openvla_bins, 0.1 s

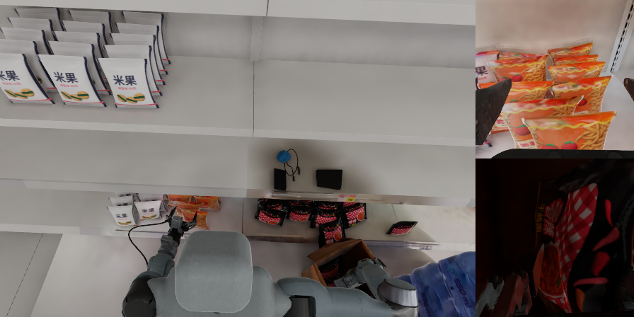R 519 661 1411, -18 56 81, -41 -79 46, 47. L -244 240 1290, 20 -64 74, 98 19 -11, 101. Camera 1602, 2 -55 -84

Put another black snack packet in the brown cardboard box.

127 123 122 128 127 128 139 128 128 128 128 128 128 255
